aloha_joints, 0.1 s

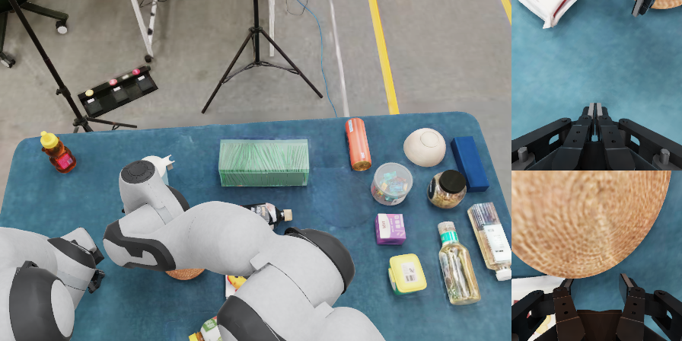R joints 35 45 10 -93 5 136 89, 473 244 33, -14 11 -98, -99 7 15, 50. L joints 12 15 4 -149 -49 163 71, 407 377 28, 13 -18 -97, -80 -61 0, 1. Camera 54 -42 1178, 49 1 -87, -2 -100 -2
[0.215, 0.261, 0.064, -2.602, -0.863, 2.840, 1.241, 0.02, 0.610, 0.788, 0.176, -1.622, 0.079, 2.376, 1.545, 0.59]

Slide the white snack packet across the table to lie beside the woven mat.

[0.215, 0.246, 0.063, -2.611, -0.861, 2.838, 1.239, 0.00, 0.605, 0.786, 0.180, -1.623, 0.083, 2.369, 1.535, 0.59]
